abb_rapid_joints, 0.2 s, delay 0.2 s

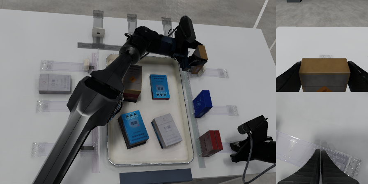R joints -1 71 -7 42 10 -63, 173 -278 17, 36 12 -92, 35 -94 2, 0. L joints -32 158 -137 -85 56 102, 452 -180 104, 1 -97 -24, -100 -2 1, 55. Camera -8 199 719, 45 -23 -87, -9 -97 21
T_ROB_R: MoveAbsJ [-0.6,71.3,-6.7,42.1,10.4,-63.5], vmax, fine, tool0;
T_ROB_R: g_MoveTo 0.0;
T_ROB_L: MoveAbsJ [-31.6,158.2,-136.8,-85.1,56.0,101.7], vmax, fine, tool0;
T_ROB_L: g_MoveTo 54.6;

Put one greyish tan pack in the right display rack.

T_ROB_R: MoveAbsJ [-0.4,71.6,-5.8,40.8,11.3,-62.1], vmax, fine, tool0;
T_ROB_L: MoveAbsJ [-33.0,162.0,-142.9,-82.0,54.9,98.3], vmax, fine, tool0;
T_ROB_L: g_MoveTo 49.1;
